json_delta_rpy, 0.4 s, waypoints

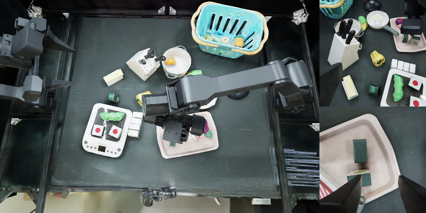R -104 -16 103, -24 13 -96, 24 97 7, 38. L 17 245 315, 7 -76 -64, -100 -9 0, 86. Camera -212 20 767, 27 0 -96, 0 -100 0

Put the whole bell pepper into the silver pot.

{"right": {"position": {"x": 83.7, "y": 58.5, "z": 23.6}, "rotation": {"roll": 8.9, "pitch": -7.3, "yaw": -19.6}, "grip": 0.77}}
